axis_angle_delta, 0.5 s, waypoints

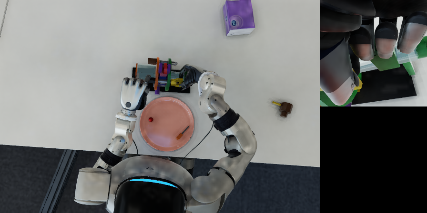R 310 -51 117, -49 50 -71, -86 -11 51, 6, tips -8 -88 120, -11 -106 120, -1 -82 78, 13 -84 74, 29 -88 66. L 301 48 129, 64 -58 -50, 66 8 75, 18, tips 22 76 131, 19 106 131, 20 80 83, 32 82 74, 44 86 63. Camera 132 -11 899, 12 2 -99, 13 -99 0

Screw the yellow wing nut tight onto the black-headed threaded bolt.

right position: 0.0 0.4 0.3; rotation: 0.84 0.54 0.00 1.4; gripper: 4.4; thumb: -0.6 1.5 0.5; index: -0.3 -1.5 0.5; ring: 0.0 0.0 0.0
left position: 0.1 -0.1 0.1; rotation: -0.33 0.49 -0.80 0.7; gripper: 0.0; thumb: 0.0 -0.1 0.0; index: 0.0 0.0 0.0; middle: 0.0 0.0 0.0
